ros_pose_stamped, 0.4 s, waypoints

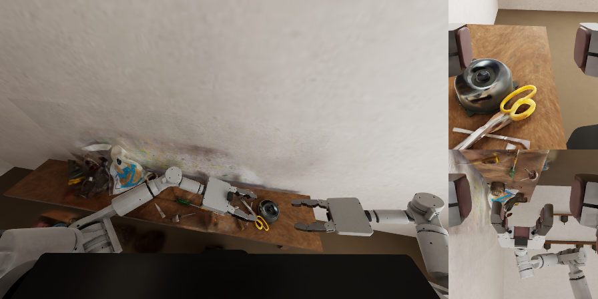R 338 -366 236, 15 90 -40, -99 17 1, 101. L 370 -156 238, -14 -91 -39, -99 15 -1, 102. Base. Camera 62 1 1017, 69 0 -73, 0 -100 0
right_pose: {position: {x: 0.3384, y: -0.3658, z: 0.2360}, orientation: {x: -0.538, y: 0.641, z: 0.356, w: 0.417}}
right_gripper: {position: 0.1010}
left_pose: {position: {x: 0.3700, y: -0.1560, z: 0.2384}, orientation: {x: 0.542, y: -0.635, z: 0.359, w: 0.416}}
left_gripper: {position: 0.1020}
base: {forward: 0.0000, left: 0.0000, turn_left: 0.000}

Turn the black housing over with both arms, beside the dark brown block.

right_pose: {position: {x: 0.3383, y: -0.3661, z: 0.2354}, orientation: {x: -0.539, y: 0.642, z: 0.355, w: 0.414}}
left_pose: {position: {x: 0.3693, y: -0.1567, z: 0.2376}, orientation: {x: 0.541, y: -0.635, z: 0.365, w: 0.413}}
base: {forward: 0.0169, left: -0.0105, turn_left: 0.002}
